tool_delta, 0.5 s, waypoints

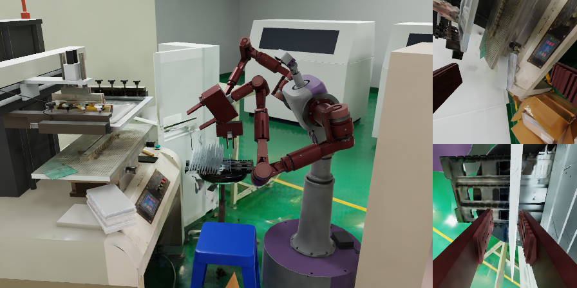R 88 830 2229, 7 100 1, -100 7 1, 26. L -84 446 1517, -85 53 0, 48 77 41, 91. Camera 822, 0 34 94, 100 0 0

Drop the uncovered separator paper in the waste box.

R500503472498501499501 L500500500500500500501
